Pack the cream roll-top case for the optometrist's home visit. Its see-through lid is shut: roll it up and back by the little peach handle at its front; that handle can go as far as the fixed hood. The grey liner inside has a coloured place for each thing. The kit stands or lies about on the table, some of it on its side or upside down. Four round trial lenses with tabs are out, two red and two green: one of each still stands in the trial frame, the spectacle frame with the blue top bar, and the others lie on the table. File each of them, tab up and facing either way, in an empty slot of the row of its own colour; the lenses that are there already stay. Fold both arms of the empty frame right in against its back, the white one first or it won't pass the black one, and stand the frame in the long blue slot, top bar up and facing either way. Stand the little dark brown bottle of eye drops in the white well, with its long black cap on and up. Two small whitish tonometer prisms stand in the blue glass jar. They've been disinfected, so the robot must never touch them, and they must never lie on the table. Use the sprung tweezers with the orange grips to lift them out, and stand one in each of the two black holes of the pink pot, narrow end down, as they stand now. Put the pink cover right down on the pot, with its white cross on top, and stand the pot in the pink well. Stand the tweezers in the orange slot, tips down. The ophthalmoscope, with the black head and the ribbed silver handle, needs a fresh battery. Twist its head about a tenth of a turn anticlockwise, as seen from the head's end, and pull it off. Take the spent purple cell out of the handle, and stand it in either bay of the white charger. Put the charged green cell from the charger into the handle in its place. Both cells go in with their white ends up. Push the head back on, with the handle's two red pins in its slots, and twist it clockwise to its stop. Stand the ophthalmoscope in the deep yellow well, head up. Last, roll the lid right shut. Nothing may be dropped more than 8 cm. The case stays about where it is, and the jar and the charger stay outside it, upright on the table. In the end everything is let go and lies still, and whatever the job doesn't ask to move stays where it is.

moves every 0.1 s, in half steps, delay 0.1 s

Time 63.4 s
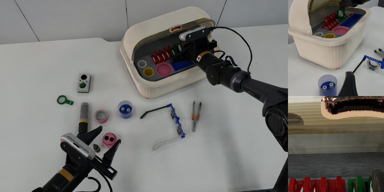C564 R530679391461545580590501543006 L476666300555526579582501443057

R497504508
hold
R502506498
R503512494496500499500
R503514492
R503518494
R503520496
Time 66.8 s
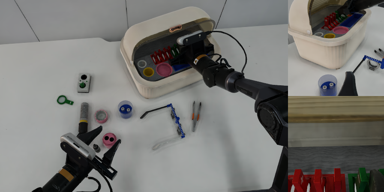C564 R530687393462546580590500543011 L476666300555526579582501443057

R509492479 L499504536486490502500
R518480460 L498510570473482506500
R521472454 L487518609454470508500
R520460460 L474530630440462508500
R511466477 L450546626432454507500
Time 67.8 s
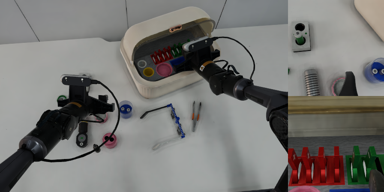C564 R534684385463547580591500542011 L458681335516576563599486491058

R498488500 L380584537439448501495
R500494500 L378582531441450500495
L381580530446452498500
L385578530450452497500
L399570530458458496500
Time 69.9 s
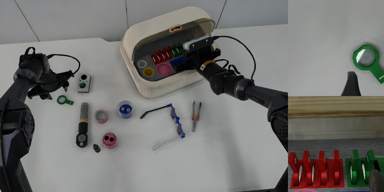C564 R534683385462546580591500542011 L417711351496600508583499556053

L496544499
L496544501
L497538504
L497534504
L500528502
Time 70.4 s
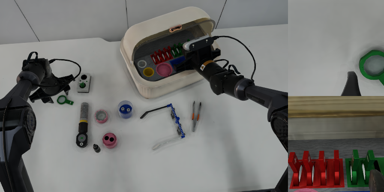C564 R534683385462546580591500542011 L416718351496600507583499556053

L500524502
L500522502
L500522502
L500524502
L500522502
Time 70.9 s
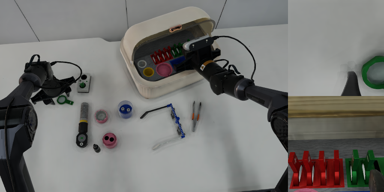C564 R534683385462546580591500542011 L416722351496600507583499556053

L500516502
L498508500
L500504500
L500504502
L500504502
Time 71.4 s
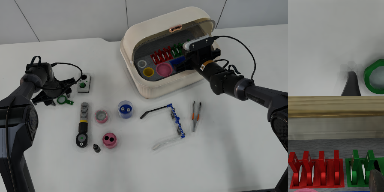C564 R534683385462546580591500542011 L416724351496600507583499556053

hold
hold
L500502500500500502495
L500500500500500502495
L500500500500500502492
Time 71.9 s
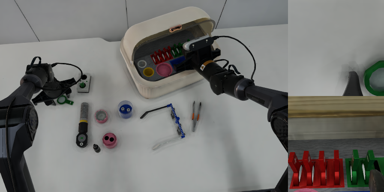C564 R534683385462546580591500542011 L416724351496600508583499556050

L500500500500500500492
L500500500500500500492
L502500500500500500492
L502500500500500500492
L500500500500500500492
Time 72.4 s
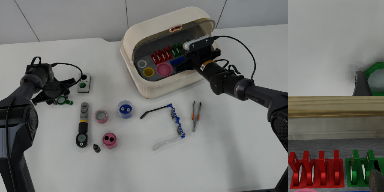C564 R534683385462546580591500542011 L416724351496600508583499556038

L500500500500500500495
L500500500500500500495
L500500500500500500506
hold
hold
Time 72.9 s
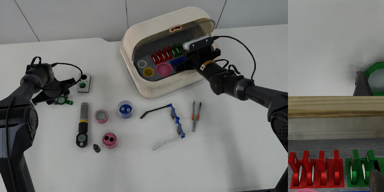C564 R534683385462546580591500542011 L416724351496600508583499556037

hold
R474494470496498512500 L500476498
R448490438492498525500 L500452498
R418488408487498536500 L516438500503498494500
R402486391484498544500 L530432502505494491500
R397490384479500550505 L562418505512484475500
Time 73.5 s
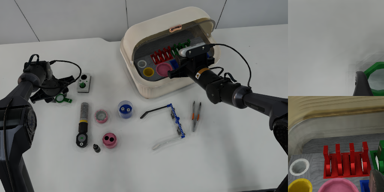C564 R525681374455545577589513544011 L416719352496599509582498556037

R397492384477502551505 L592406507518476462500
R397502388473504551505 L620400497516466448500
R396508390469504550500 L633400489515462439500
R395518398466508552500 L646424470503462436500
R392528404462510551500 L652446457493464434500
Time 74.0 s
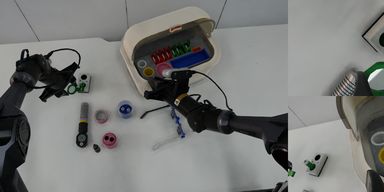C564 R502680350441539571578550538017 L434702352520596521565471571037

R398540423463514547505 L640474451486472443500
R404542440466516544505 L626492451481478451500
R420530466475518537500 L598500461483486463500
R434522481479516531500 L579502471486490474500
R463512493489512521500 L549498485492494485500
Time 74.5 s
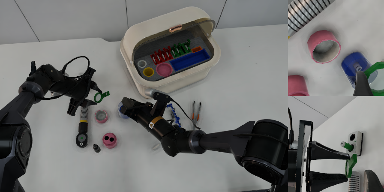C564 R482687335436535568561577517022 L459699342547587517539463584037

R482506499494508511500 L529494494497498492500
R492504503 L514492500
R493504503 L510492501
R494504501 L510492501
R494504501 L510492501
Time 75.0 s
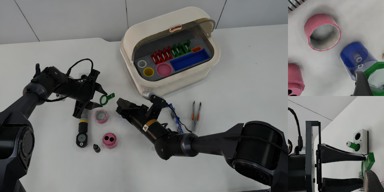C564 R480688335436533570556582512022 L463699341550585516536463586037

R496504499 L508494501
L506494501
L504496501
hold
hold
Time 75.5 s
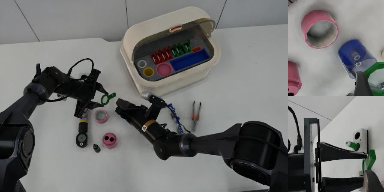C564 R479688335437533570556582512022 L464699341551585516535463586037

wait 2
R488508516498498498500
R478516529
R480520529
R482524528497498495500
R484522524497498495500
R485518522497496495500
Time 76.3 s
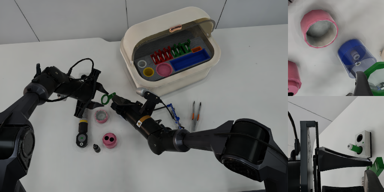C564 R475690339437533570555582511022 L464699341551585516535463586037

R488516516499496496500
R490514515499496496500
R490512513
R492512513
R492512513
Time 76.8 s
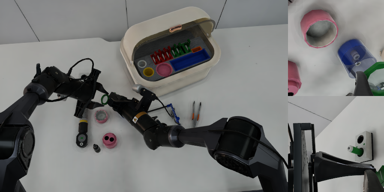C564 R472692342436534569555583511022 L464699341551585516535463586037

R494512511
R497510508
R499508504499498494500
R502506502499498494500
R502506502
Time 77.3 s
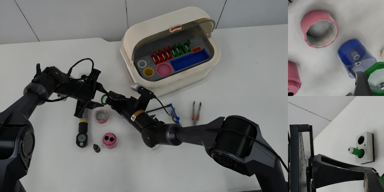C564 R470693344436534569556582511022 L464699341551585516535463586037

R504508503
R504506503
R504506503
R502502502
hold
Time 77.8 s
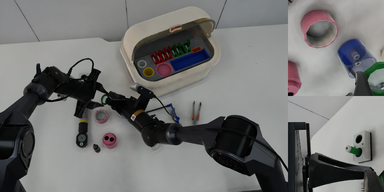C564 R470694344437536569557581511022 L464699341551585516535463586037

hold
hold
R502498500500500502495
R500500500500500502495
R500500500500500502492
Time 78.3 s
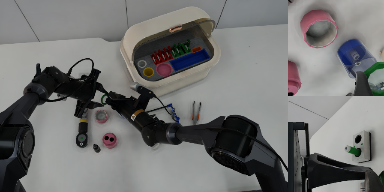C564 R471694344437536569558581511019 L464699341551585516535463586037

R500500498502500500493
R500500498502500500494
R500500500502498500495
R500500500502500500495
R500500500500500500495
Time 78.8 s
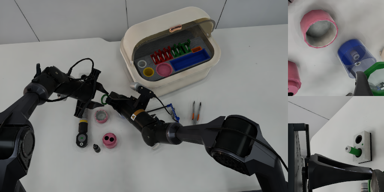C564 R471694344436536569557581511006 L464699341551585516535463586037

R500500498500500500495
L500500500500500500514
R500500500500500500506 L500500500500500500514
R502502500 L498500500500500500508
hold
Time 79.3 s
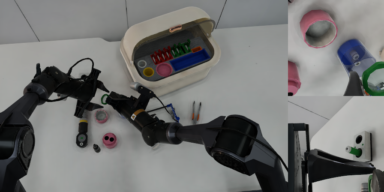C564 R470694344436535569557581511006 L464699341551585516535463586050

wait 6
R535478497505498495500 L483476494
R570456494508494487500 L467452489
R603426502514494484500 L463442473505500505500
R617404513521494483500 L467444459509504509500
R622402523527494480500 L477442434525510522500
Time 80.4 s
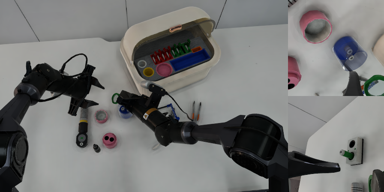C564 R483687344437536569561577516006 L460690340550584520536459584050

R623408532529494478500 L484440415540516532500
R624424552531496470500 L491436424557522540500
R624438566532498462500 L496434443565526544500
R619470584531500450500 L506438458568532544500
R616494595531500442500 L513442467569534542500
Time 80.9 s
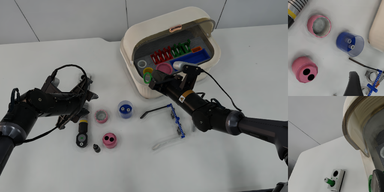C564 R509669355442531575573560531006 L458675326536583543556444561050

R604524606525496435500 L524450473569538542505
R595534612521494434500 L530454476567540542505
R584542605517494438500 L538464473567544542500
R576542594512494443500 L544474472565546542500
R563530572508494455500 L547490466565546544500
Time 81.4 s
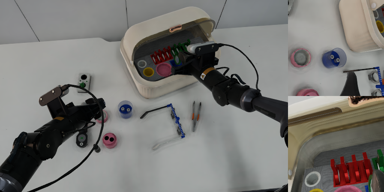C564 R530675376455540580589520540006 L465664320533564570582445512055

R552520558507496465500 L546502462563546543500
R531508535505498480500 L539514451563546543505
R516502518501500490500 L534520444563548543505
R505496509 L531516438557546536500
R503494507 L527510435553542528500
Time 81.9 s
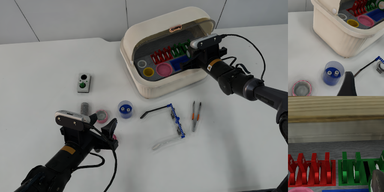C564 R538679384460545580590503543006 L472667310542543580591477465059

R503494507 L523498441546534519500
R503494507 L518492446538528514500
R501496504 L513490465525518508500
R502498502 L509494481514510504500
L507500491506506501500
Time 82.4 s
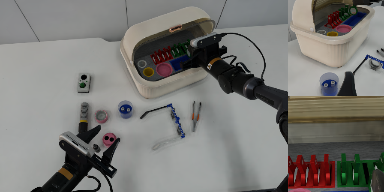C564 R538679385461545580590502543006 L475666301553527580583499445059

L505502495
L505504495
L503506496
L500506498
L500504498
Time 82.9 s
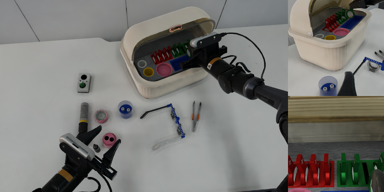C564 R538679385461546580590501543006 L476666300555525580582500443059

hold
hold
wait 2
R494502513
R486504526
R481506534
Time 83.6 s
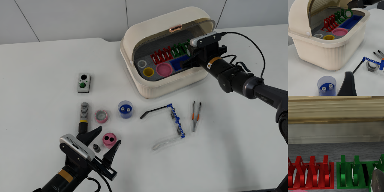C564 R538678386461545580590501543006 L476666300556525579582500443059

R481508534
R485508522
R485506518
R486506516
R485506518
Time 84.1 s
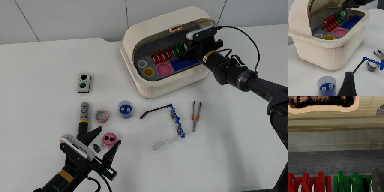C564 R536679393462545581591501542006 L476666300556525579582500443059

R486506512
R489504505
R492504499
R495508495
R499512494498498500500
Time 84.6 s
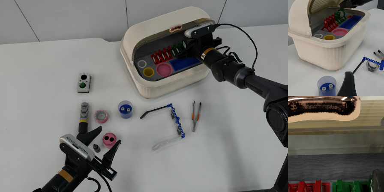C564 R535680395462546580591501542006 L476666300556525579582500443059

R499516492
R497518493496498499500
R495520495
R495516495
R497510495
R497506495
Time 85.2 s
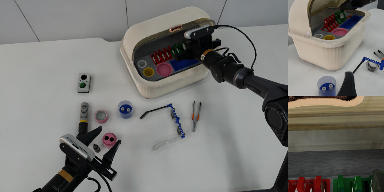C564 R535682395462547580591501542006 L476666300556525579582500443059

R497506495
R497506495
R497506495
R497504495
R498504498
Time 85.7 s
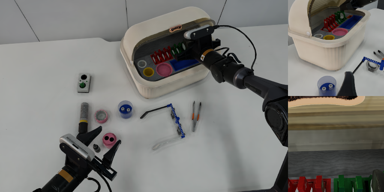C564 R535682395462547580590501543006 L476666300556525579582500443059

R498504498
R500504498
hold
R500512500
R498522502
R498530502502500500500
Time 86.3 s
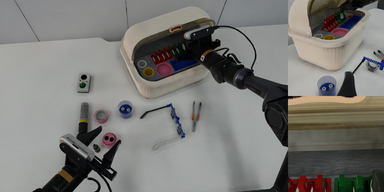C564 R534683394461546580590502543006 L476666300556525579582500443059

R500536502
R502518502
R502510500
R502504500
hold
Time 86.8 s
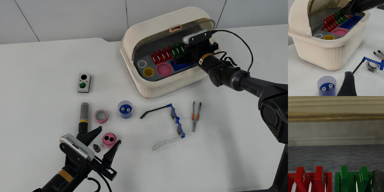C564 R534687395461546580590501544006 L476666300556525579582500443059

hold
hold
R502502500500502500514
R502502500500502500505
hold
R500496502
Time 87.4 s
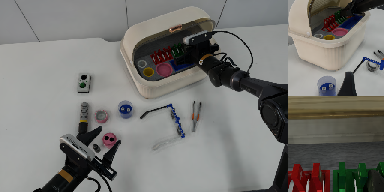C564 R535688394462546580590501543013 L476666300556525579582500443059

R498494502
R498494502
R498494502
R509482479 L465508519489484508500
R519470454 L430514539478468515500
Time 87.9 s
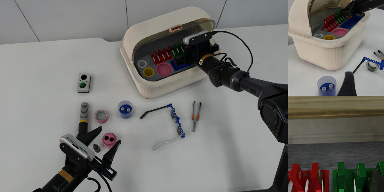C564 R535688394462547580591501542011 L475666300555526580582500443059

R511460439504498503500 L389518543461452521500
R497452439505496505500 L362516535453444520500
R464442426507492509500 L350510503447440517500
R436436408508490513500 L350506477444442512500
R420438392508488517500 L369500453447446507500
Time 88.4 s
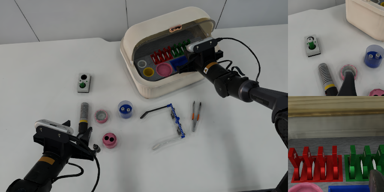C564 R534681381459545579589503545011 L450669306520554582597501476059

R415442385508488517500 L390494438451452503500
R416462379504488517506 L422492436462464499500
R419478375502488514506 L444492441470472498500
R425506372497488508506 L473494462482486499500
R431526373493488503500 L493494481492494499500
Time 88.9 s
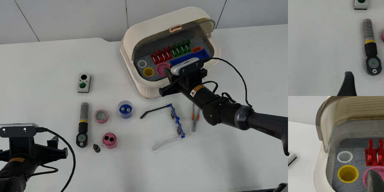C564 R515673356447538576584511553017 L429669295496576565600501506059

R439550378491490495500 L501492494
R444566383490492488500 L502490498
R447580387490492482506 L504490501
R451594392491494477506 L504490501
R446600395496494473506 L502492500
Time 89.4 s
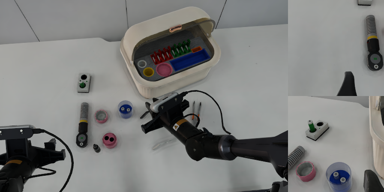C564 R502685330443546569580511559023 L429668294495577564600500508059

R442598397498496471500 L502496498
R427586405503500476500
R412572411506502483500
R395552416507506493505
R386540421506510501505
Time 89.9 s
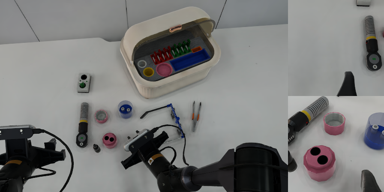C564 R487704309451555567579496561028 L429668293495577564600500508059

R390524434503512508500
R399514443503512510500
R417506458500510512500
R432502466498508512500
R458500480499504508500
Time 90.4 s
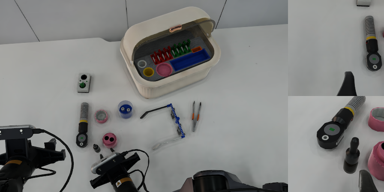C564 R466710297453551572583499555031 L429668293495577564600500508059

R479498491
R492498497
R494496499
R494496497
R494498497
R494498497
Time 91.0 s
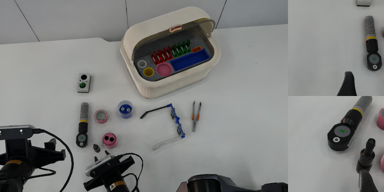C564 R463710295453550573584501554031 L429668293495577564600500508059

R496498497
R496498497
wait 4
R490510517
R480518529
R479520533
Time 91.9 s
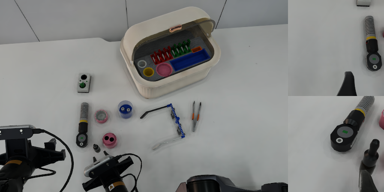C564 R462710295453550573584501554031 L429668293495577564600500508059

R481520536
R482518530
R481516523500496500500
R485514518
R486512516
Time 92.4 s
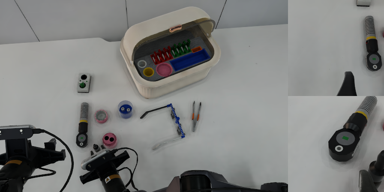C564 R458714301453549574585501553031 L429668293495577564600500508059

R488512516
R488512516
R488512516
R488510512
R493506509
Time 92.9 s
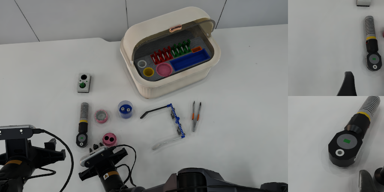C564 R457716304453549574585501553031 L429668293495577564600500508059

R495504505
R495504503498496500495
R495504503498496500495
R495504503496496499492
R497504504498498500492
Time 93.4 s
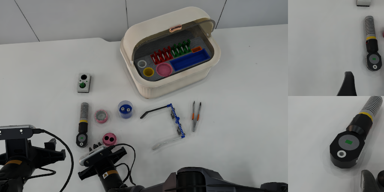C564 R456716304452549573584501554026 L429668293495577564600500508059

R500502502498500500492
R500498500500500500492
R500500500500500500492
R500500500500500500493
R500498500500500500495
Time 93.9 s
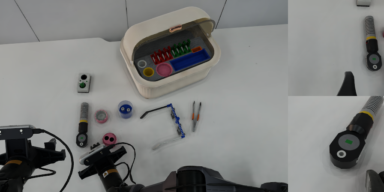C564 R456717304452550572584501555018 L429668293495577564600500508059

R500498500500500500506
hold
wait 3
R500476498
R501452496
R493436509501498506500
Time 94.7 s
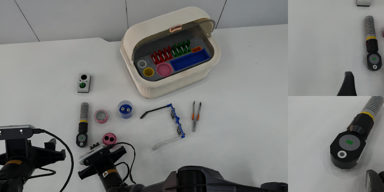C564 R455715304452550572583500555018 L429668293495577564600500508059

R489434523500496514500
R477418537502488527500
R467398548505480537500
R468368538506470543500
R477350521504462543500
